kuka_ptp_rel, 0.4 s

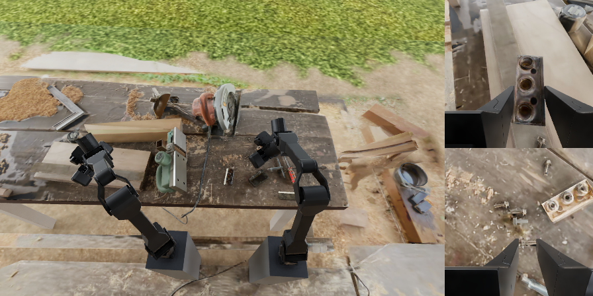R joints 7 108 75 -38 -13 -31, 406 -144 58, 28 26 -92, 65 -76 -2, 15. L joints 44 104 66 -11 -20 -21, 296 594 94, 21 68 -70, 95 -30 0, 28. Camera -134 17 965, 53 2 -85, 5 -100 1

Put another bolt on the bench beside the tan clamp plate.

R: PTP_REL {A1 0.77, A2 1.39, A3 2.29, A4 -0.36, A5 0.44, A6 1.17}
R: GRIP(0.0)
L: PTP_REL {A1 0.17, A2 0.93, A3 -1.06, A4 1.82, A5 -0.24, A6 -0.24}
L: GRIP(0.0)
